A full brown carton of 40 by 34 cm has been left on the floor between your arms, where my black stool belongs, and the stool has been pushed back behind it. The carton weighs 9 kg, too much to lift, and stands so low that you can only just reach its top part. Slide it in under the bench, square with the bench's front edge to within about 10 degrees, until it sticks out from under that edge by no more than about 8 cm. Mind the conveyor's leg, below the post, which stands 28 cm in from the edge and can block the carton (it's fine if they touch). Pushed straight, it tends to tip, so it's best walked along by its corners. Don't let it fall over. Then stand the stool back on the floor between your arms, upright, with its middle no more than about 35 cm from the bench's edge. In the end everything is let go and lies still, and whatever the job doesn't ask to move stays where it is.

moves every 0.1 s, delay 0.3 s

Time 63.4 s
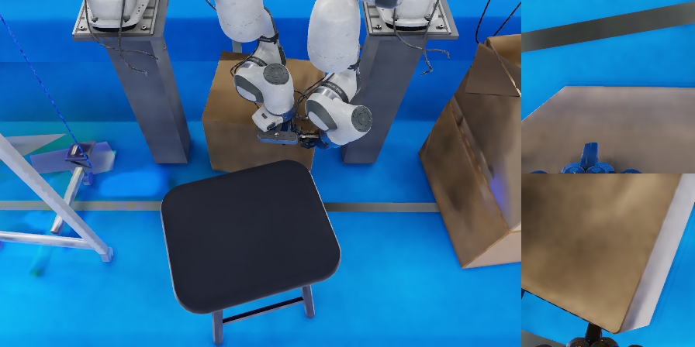C559 R539793451470589536595523523000e550622440 L519793454509599505402509516000e469628466

R519484537500506498500 L517485542496502499500
R500500500500500500500 L500500500500500500500
R500500500500500500500
hold
hold
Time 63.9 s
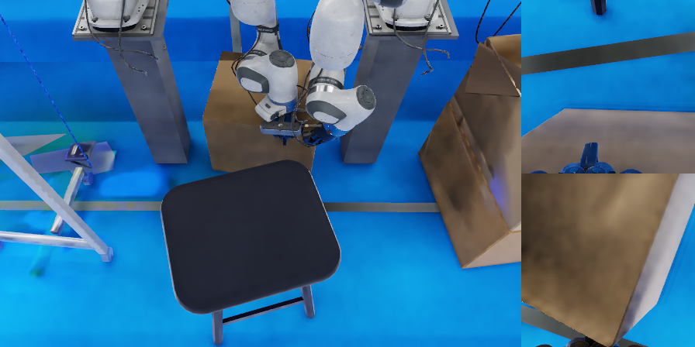C559 R540791451467592523594528521000e551620438 L519792453506599491401507514000e475627479

R502500500 L502499500
R502500500e500500500 L503499500
R502500500e500500500 L503499500
R502500500 L503499500
R502500500 L502499500
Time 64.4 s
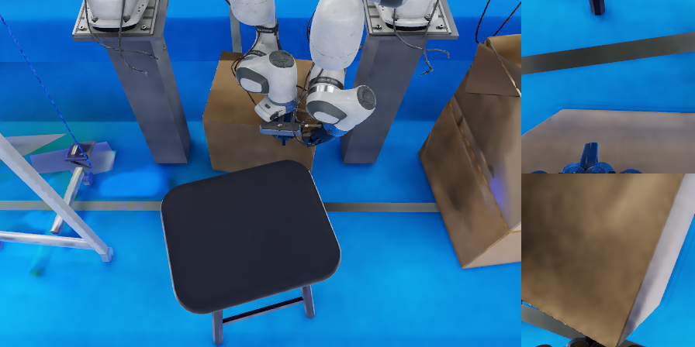C559 R539791451466591523593529521000e551620438 L519792453505599491401507514000e475627479

R502500500
R502500500
R502500500
hold
hold
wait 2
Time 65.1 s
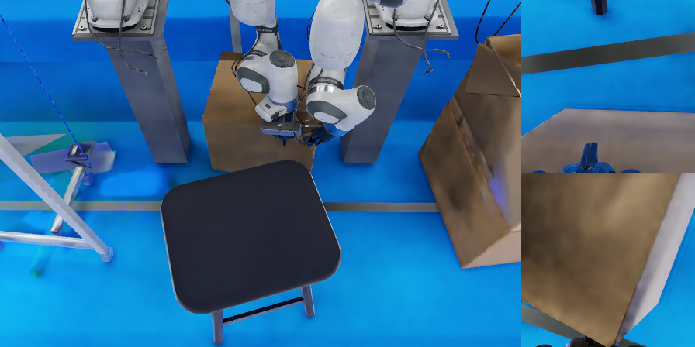C559 R540791451467592523593529521000e551620438 L519792453506599491401507514000e475627479

hold
R497502498502501500500 L499501501505500499500
R495503496505501499500 L497502502509500499500
R494505497507500498500 L496504502514500499500
R493506498508499498500e492506509 L494504502516499499500
R494508500507499498500e490508510 L494505500515499499500
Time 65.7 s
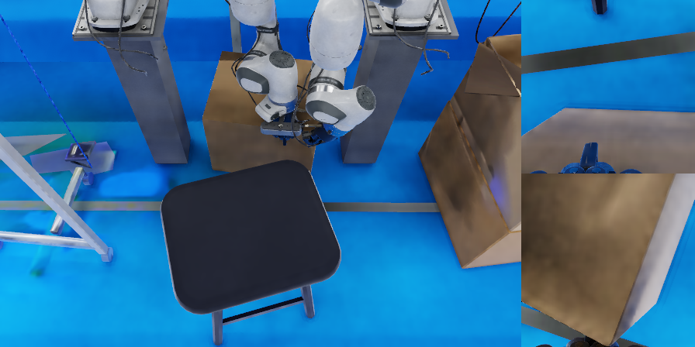C559 R540792451468592524594528519000e551620439 L519792453506600493401507513000e474627477

R494509502506499498500 L493506499512499499500
R496507505505499499500 L494506502508499500500
R498505507504498500500 L495507507504500501500
R500503508503498501500 L496506510
R501501509503498501500 L497505511
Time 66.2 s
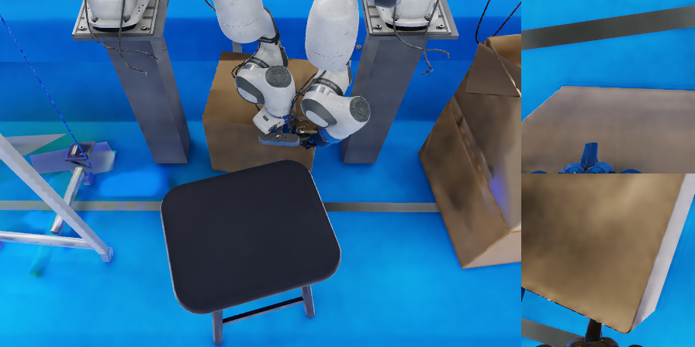C559 R538793450471591531595524519000e549621440 L519792453509599510401507514000e467627463

R501499509502498501500 L497503510
R500497509502498502500 L497502509
R501495511502498502500 L497500509
R502494513502498502500 L498499512
R505490516502498502500e496491499 L501495515
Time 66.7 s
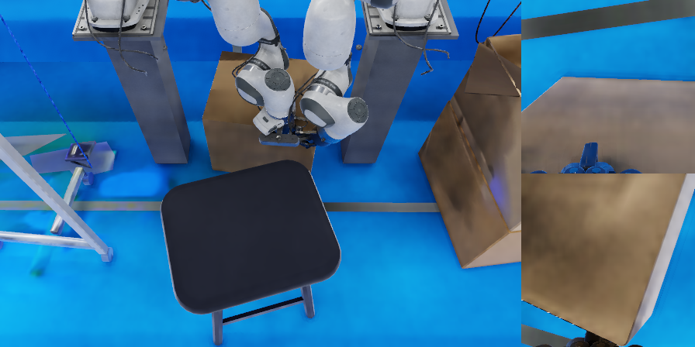C559 R538794452472591532595523520000e548622441 L519792455509599513401507514000e466628461

R508486519502498502500e496487497 L505491518
R511482523502499501500 L508487522
R514478526503499501500 L510484525
R517477531504500501500 L510483530
R519477536504500501500 L510483535
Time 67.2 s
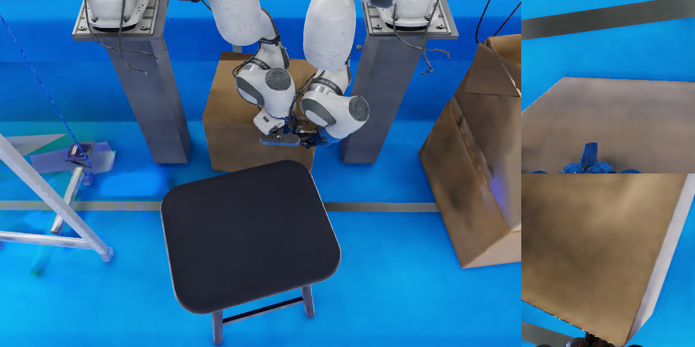C559 R539794452471591530595523521000e548621441 L520792455509599513401508513000e466627461

R521477540505500501500 L511483541
R523477545505500501500 L513483545
R524477550507500500500 L513482550502501501500
R524477555507500499500 L514482554
R500500500500500500500 L500500500500500500500
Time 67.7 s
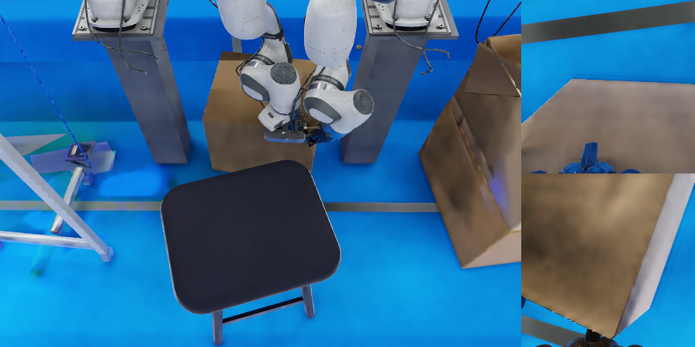C559 R541790452471592528595524520000e548618440 L523789455509599510401508513000e468625463

R500500500 L500500500
R498501499 L498501500
L497502500
L496502500
L495502500
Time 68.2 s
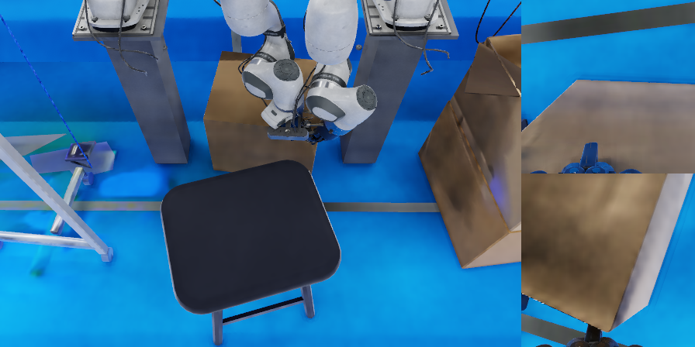C559 R543789452471592527595524520000e548616440 L526787455510599510401509512000e469624464

L495502500
R496504500504499499500 L487507498501499499500
R493506499507499498500 L479511496501499497500
R490509499509499497500 L473514497502498495500
R489510500509499497500 L470515499501499494500
R492508503507498498500 L478511504501499495500
R497506505504498499500 L488506508500500496500
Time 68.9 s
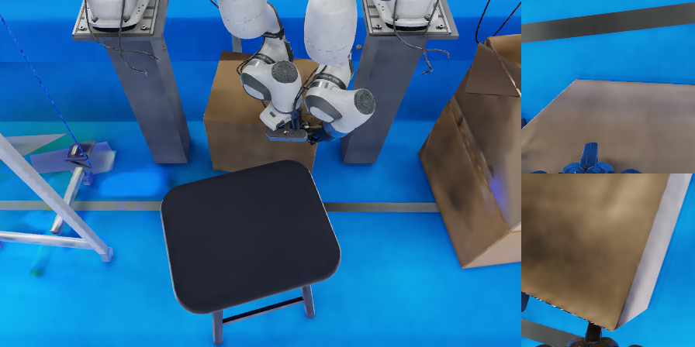C559 R542789452473591531596522520000e547617440 L524789454511599511401510511000e468625462

R502503510 L499500513
R505500514 L505496517
R506497514 L506494517
R508496517 L504495516
R515492529 L509491528
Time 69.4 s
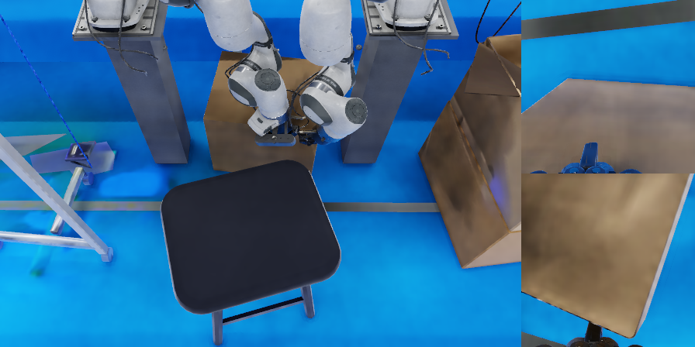C559 R540791453476590536596518521000e546619442 L518792455516598513402514511000e463628458

R522488542 L516488540
R527485550 L519485549
R534481562504501500500 L525482561
R532481562506502499500e500488495 L522484561
R500500500500500500500 L500500500500500500500
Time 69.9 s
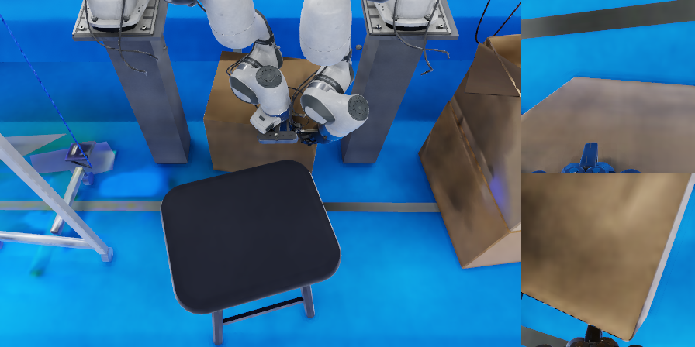C559 R540791453474591532595520523000e546619442 L521791456517598511402516510000e464628459

R500500500 L500500500
L496502496
L495502496
L495503497
L496503499
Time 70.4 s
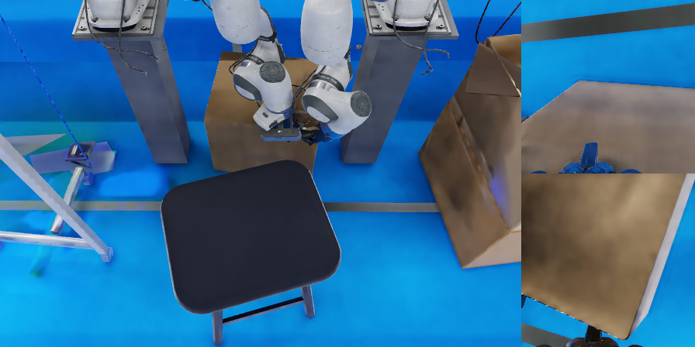C559 R541791453473591531595521522000e546619442 L523790456517598508402516510000e466627461

L496503501
L497503501
L497503501
L497502501
L498502500
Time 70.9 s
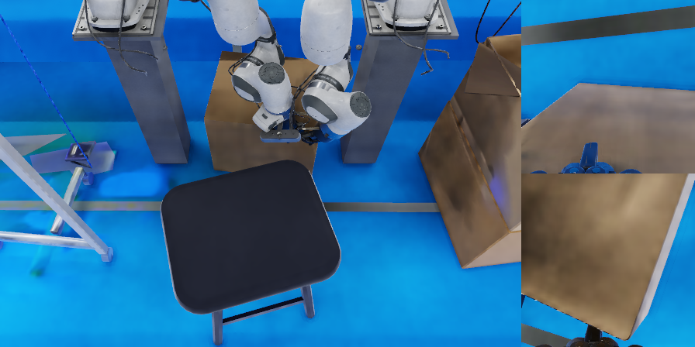C559 R541791453473591531595520522000e546619442 L522790455517598509402516511000e466627461

hold
hold
hold
hold
hold
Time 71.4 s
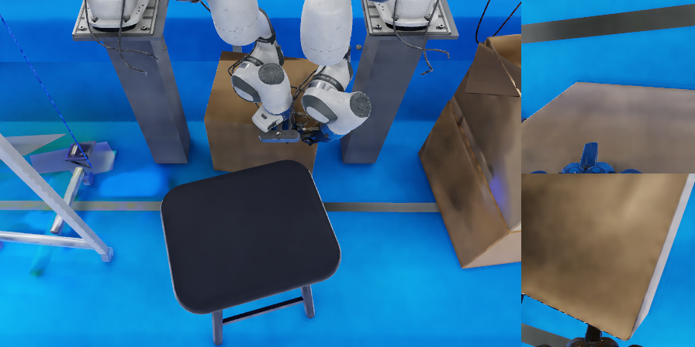C559 R541791453473591531595520522000e546619442 L522791455517598509402516510000e466628461

hold
R500502498 L496502498501500502500
R500504496501500499500 L493505495502499504500
R500505496 L491507495503499505500
R501507497502500499500 L490508496503499506500
R501506500 L493507499501500504500
R502504504 L497505503
R501502506 L500503506
R501500508 L501501507
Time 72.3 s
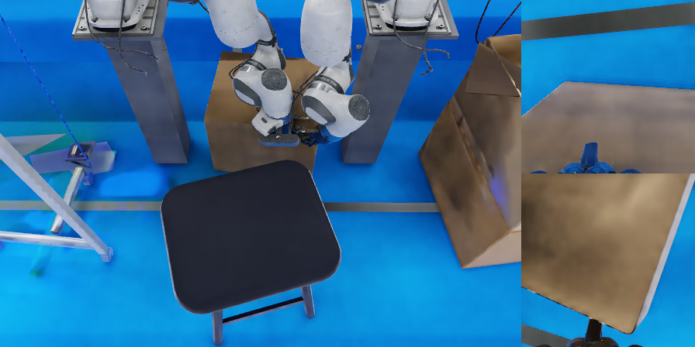C559 R540792452474591532596519523000e546620442 L519793454511599512401510510000e465628460

R500498508 L502499508
R501496510 L503498508
R501495513 L503497509
R502493517 L503495509
R504490521 L503494511
